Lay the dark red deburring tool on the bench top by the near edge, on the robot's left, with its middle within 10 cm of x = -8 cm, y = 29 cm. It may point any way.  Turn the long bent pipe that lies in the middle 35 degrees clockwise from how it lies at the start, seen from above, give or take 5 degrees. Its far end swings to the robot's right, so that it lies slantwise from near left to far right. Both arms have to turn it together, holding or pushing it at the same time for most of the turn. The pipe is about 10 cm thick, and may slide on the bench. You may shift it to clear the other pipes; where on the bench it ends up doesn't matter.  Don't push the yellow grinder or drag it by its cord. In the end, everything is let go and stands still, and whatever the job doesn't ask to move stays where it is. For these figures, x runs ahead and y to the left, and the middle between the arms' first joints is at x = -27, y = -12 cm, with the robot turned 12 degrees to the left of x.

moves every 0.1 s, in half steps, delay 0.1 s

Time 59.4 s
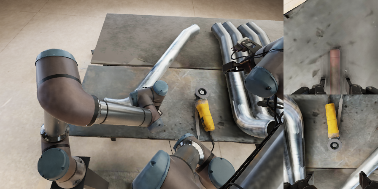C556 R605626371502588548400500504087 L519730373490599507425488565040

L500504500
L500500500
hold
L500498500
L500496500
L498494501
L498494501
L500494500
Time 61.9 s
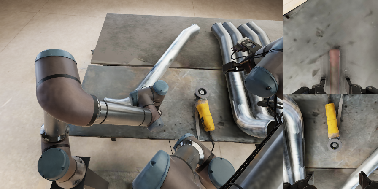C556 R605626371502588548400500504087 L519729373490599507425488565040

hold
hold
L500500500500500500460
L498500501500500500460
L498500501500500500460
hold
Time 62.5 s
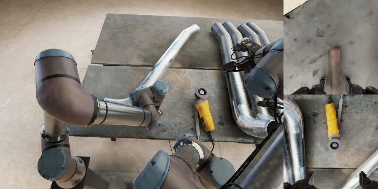C556 R605626371502588548400500504087 L519729373490599508425488565029

L498500501500500500471
L498502501500500500481
L500502500500500500481
L500502500500500500481
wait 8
L500492500
L500484500
L501474497
L503462497
L506464498
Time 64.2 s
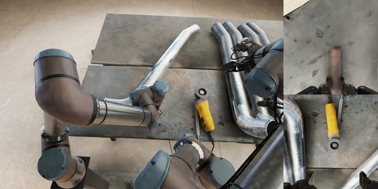C556 R605626371502588548400500504087 L519728373490599507425487565019

L506472498
L504482499
L504488499
L502492499
L502496499
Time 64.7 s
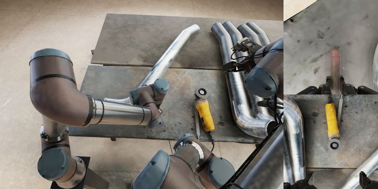C556 R605626371502588548400500504087 L519725373490599507425487565019

hold
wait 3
L502482499
L501462497
L495428493500494500490
L487400488500490500490
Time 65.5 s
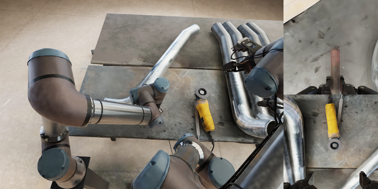C556 R605626371502588548400500504087 L520722373490599508425488565019

L465382484500480500490
L447372480500472500490
L419378476500464500490
L397388474500458500490
L401416479500462500490
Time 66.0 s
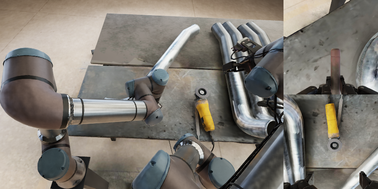C556 R605626371502588548400500504087 L513704370490599506417488554019

L412442483500466500490
L428462486500472500490
L440474489500478500490
L444480490500480500490
L447484491499482503490
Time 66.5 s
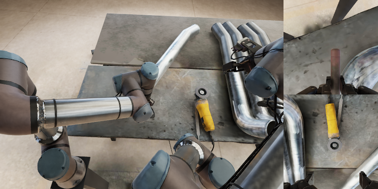C556 R605626371502588548400500504087 L502696367489599505409488541019

L454486492499484503490
L454488492499484503490
L454490492500482500490
L452492493500482500490
L450492492500480500490
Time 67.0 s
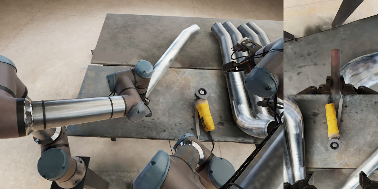C556 R605626371502588548400500504087 L495693366488599504406488532019

L448494493500480500490
L448494493500480500490
L452494493500482500490
L454496492500482500490
L452496493498482501490
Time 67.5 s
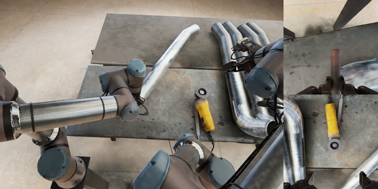C556 R605626371502588548400500504087 L488692365489599503403488523019

L452498493499482503490
L450498494499480503490
L448498493501480502490
L448498493500480500490
L452498493500482500490
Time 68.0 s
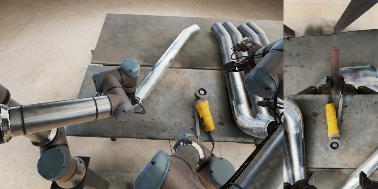C556 R605626371502588548400500504087 L481691364488599502402488513019

L452498493500482500490
L452500493500482500490
L450500494500480500490
L450502492498480501490
L448502493498480501490
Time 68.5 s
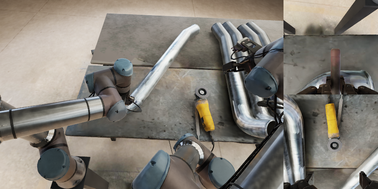C556 R605626371502588548400500504087 L474691363488599501401488504019

L448502493498478501490
L452502493501480502490
L452502493501480502490
L452504493501480502490
L450504494500480500490
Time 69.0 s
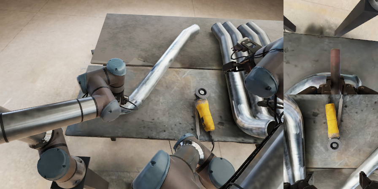C556 R605626371502588548400500504087 L467691362488599499401488493019

L450504494500480500490
L448504493498480501490
L448504493498480501490
L452504493498482501490
L452506493500482500490
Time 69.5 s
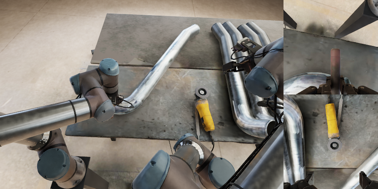C556 R605626371502588548400500504087 L460691361488599498402488483019

L452508493500482500490
L452508493500480500490
L450508492501480502490
L450510492501480502490
L450510492499480503490
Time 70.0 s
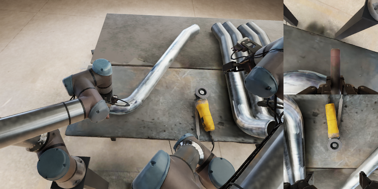C556 R605626371502588548400500504087 L453692360489599497404488474019

L454508492498482501490
L454510492498482501490
L454512492500482500490
L452514493500482500490
L450514494500482500490
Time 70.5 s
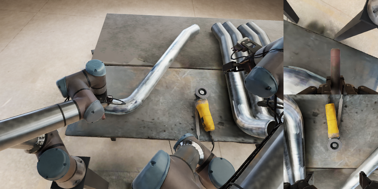C556 R605626371502588548400500504087 L447693359489599496407488465019

L450514494500482500490
L450516492500480500490
L457514494500482500490
L457516494500482500490
L457518494498484501490
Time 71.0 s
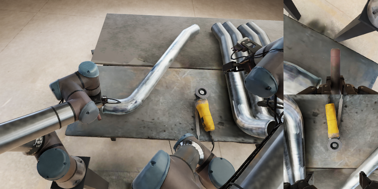C556 R605626371502588548400500504087 L440695359490599495411489456019

L457520494498484501490
L454522492498484501490
L454524492500484500490
L454524492500482500490
L458522493500484500490
